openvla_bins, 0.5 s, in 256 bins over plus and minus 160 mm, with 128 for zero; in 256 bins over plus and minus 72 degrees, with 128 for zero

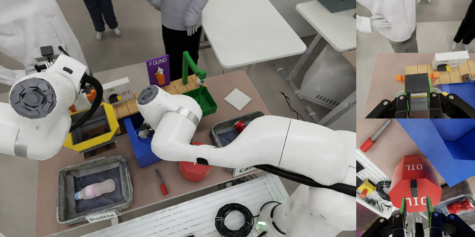R 11 115 844, 27 52 81, 22 -85 48, 37. L -341 -98 684, -28 -19 94, 92 -34 20, 27. Camera 988, 0 -50 -86

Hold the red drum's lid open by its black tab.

127 133 129 126 129 125 103 117 119 137 128 128 128 0
